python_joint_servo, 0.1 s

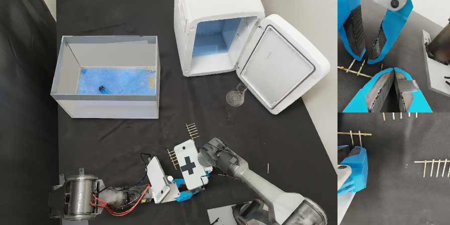R joints 27 82 -49 6 61 69, 143 -159 15, -3 5 -100, 94 34 -1, 10. L joints -10 114 -25 -8 -61 111, 82 -148 19, 23 -89 -40, -83 -39 40, 0. Camera 20 -30 968, 36 1 -93, 7 -100 1
right.servo_j([0.465, 1.424, -0.852, 0.103, 1.059, 1.208])
right.gripper.move(0.010)
left.servo_j([-0.180, 1.997, -0.436, -0.131, -1.067, 1.934])
left.gripper.move(0.000)

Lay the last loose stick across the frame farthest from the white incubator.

right.gripper.move(0.016)
